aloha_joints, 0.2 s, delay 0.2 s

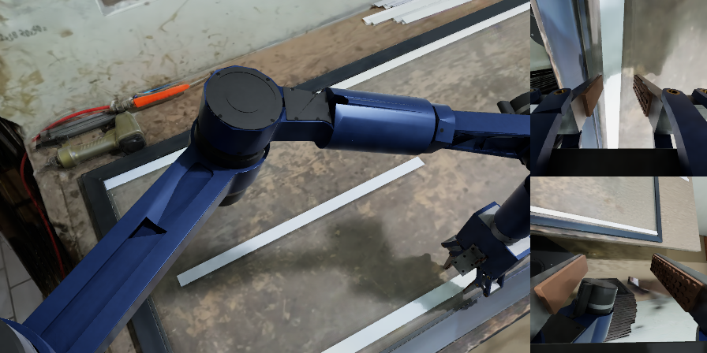R joints -82 78 148 -105 149 -37, 237 -501 324, 55 7 -83, 51 -81 28, 75. L joints -2 102 -54 85 -74 -23, 287 -52 31, 0 0 -100, 84 54 0, 41. Camera 9 241 754, 54 7 -84, 7 -100 -4
[-0.043, 1.788, -0.942, 1.483, -1.286, -0.399, 0.54, -1.433, 1.365, 2.586, -1.833, 2.597, -0.637, 1.00]

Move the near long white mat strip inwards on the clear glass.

[-0.036, 1.806, -0.941, 1.503, -1.280, -0.393, 0.55, -1.476, 1.355, 2.579, -1.797, 2.558, -0.612, 1.00]
